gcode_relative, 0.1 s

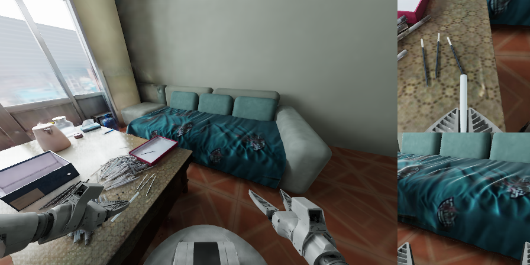R 333 -257 133, 93 0 -37, 0 -100 0, 119. L 324 347 74, 62 -27 -74, -39 -92 1, 7. Base. Camera 37 23 593, 87 0 -49, 0 -100 -1

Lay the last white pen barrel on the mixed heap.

T2 G91 G1 X10.7 Y9.2 Z3.3 A0.0 B0.2 C0.9 S0.0
